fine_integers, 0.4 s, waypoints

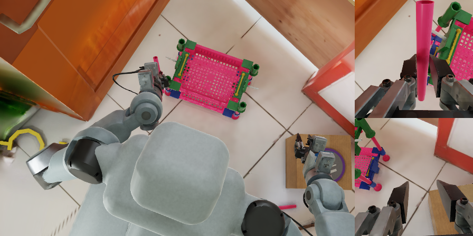R 316 -335 320, 63 19 -76, 23 -97 -5, 37. L 345 203 306, 57 14 -81, 43 -89 14, 15. Camera 1 -3 1792, 15 6 -99, 37 -93 0
31645,-33493,32000,-28087,-3057,-10351,3680,34513,20283,30624,28992,7266,9666,1496

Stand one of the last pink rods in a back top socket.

33831,-32682,30692,-27404,-4850,-11457,3734,40068,19388,33494,29487,6061,12228,0
